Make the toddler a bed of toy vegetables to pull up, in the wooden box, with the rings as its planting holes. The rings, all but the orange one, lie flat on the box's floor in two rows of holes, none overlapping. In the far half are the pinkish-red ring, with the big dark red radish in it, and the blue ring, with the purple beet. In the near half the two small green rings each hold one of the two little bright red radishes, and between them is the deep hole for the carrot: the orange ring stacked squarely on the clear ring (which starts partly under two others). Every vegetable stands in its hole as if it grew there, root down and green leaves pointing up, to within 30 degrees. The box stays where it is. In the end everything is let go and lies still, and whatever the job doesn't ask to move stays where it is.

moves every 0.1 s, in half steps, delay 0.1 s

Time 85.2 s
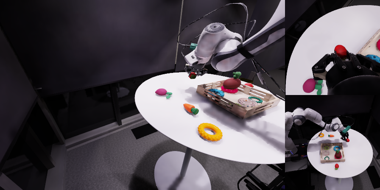C530 R586572441510584554588518457039e637472316

R562482381452532537490
R560488381452532537490
R559492383453532540490
R557494384453532540490
R556494386453532540490
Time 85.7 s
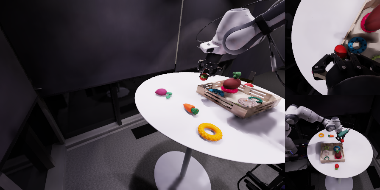C530 R596569423495596527570523432039e649463308

R554496385453532540490
R552496386455534542490
R552496386455534542490
R552498386454534544490
R552500386454534546490
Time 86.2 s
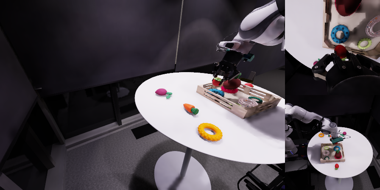C530 R607570405471596502545515412039e657457301

R549502388454536546490
R546510391455536546490
R542516396455534546490
R533524412461530542490
R527530429467526536490
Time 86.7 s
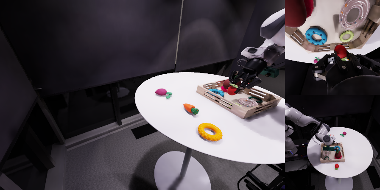C530 R618575385442580484517493402039e664455297

R512536456479518527490
R499540477487510519490
R492536493493504515490
R489530503499500510490
R493524508501500509490
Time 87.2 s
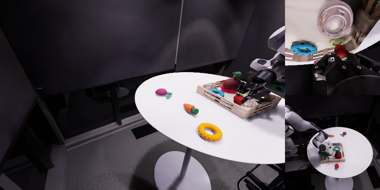C530 R620583378433572481510484402039e668457299

R494518513502500507490
R496508513504500506490
R495502515504500506490
R497496516504500506490
R497494516504500506490
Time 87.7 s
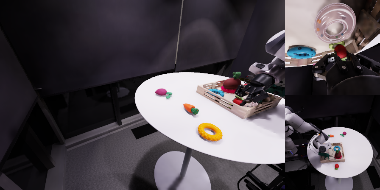C530 R620586377432571481510483402039e669459302

R497494516504500506490
R497494516504500506490
R498496514
R498498512
R498498508
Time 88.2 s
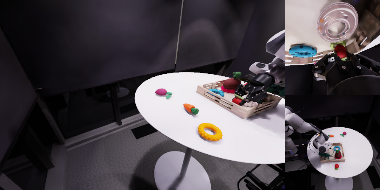C530 R620586378431570482510485402038e669459302

R497500503
hold
hold
R497498497
R499496497
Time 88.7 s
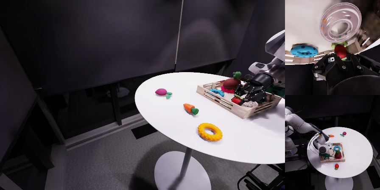C530 R620586379430570482510486402038e670459303

R499496497
R499496497
R499498497
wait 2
R503504499
R504508499
R504510499
R503512499
R503512499
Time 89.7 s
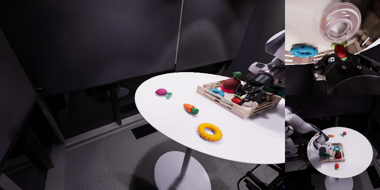C530 R620586379430569482511485402038e670459303

R501510498
R502510501501500498540
R502508501501500498540
R502508501501500498539
R501506503501500498531
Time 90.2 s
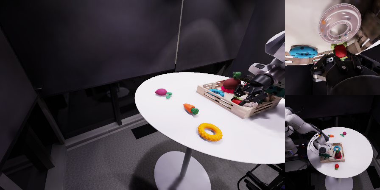C530 R620587379430569482511485402052e670460303

R501506503501500498521
R501504503501500498512
R501504503
hold
hold
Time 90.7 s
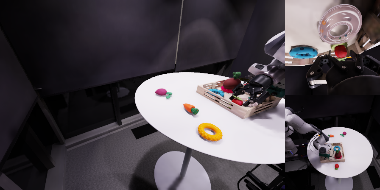C530 R620587379430569482511485402078e670460304

hold
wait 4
R518484504
R532468506
R556440514
R573412515500500500500
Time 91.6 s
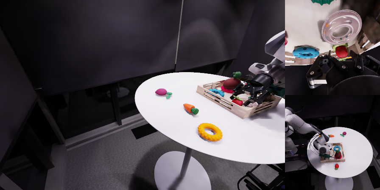C530 R622587381431570482511486402078e670460303

R585376530501504498492
R588352539499506496492
R595352556501506492494
R602362569503506490500
R611398585504506489500
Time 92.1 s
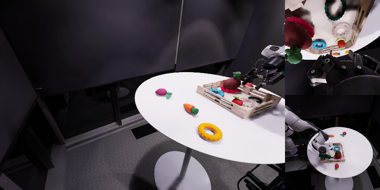C530 R638566391433573486509490401069e671457298

R621428594503508490500
R626464604501508492500
R630490612501508492500
R628522617500506494500
R625542619502506494500
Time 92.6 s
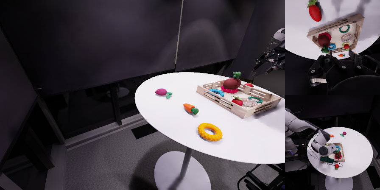C530 R662555409441580494504496400069e676461302

R613568611501506496500
R602588600501506496500
R579596580
R562594567500504500500
R544578552502502501500
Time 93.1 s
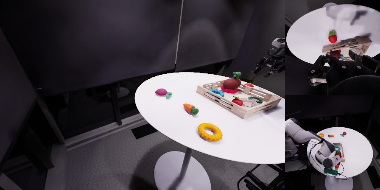C530 R681569426445583498500498400069e685476317

R533562542504502499500
R515542530
R502528520
R498512512
R498502508
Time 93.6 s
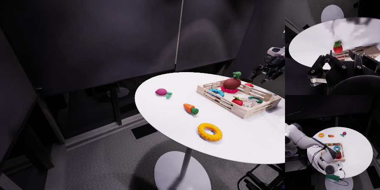C530 R686581431445584499499498400069e688486323

R498496506
R501496504
R501496503
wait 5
R490516499
R479532500
R471544499
R464550495
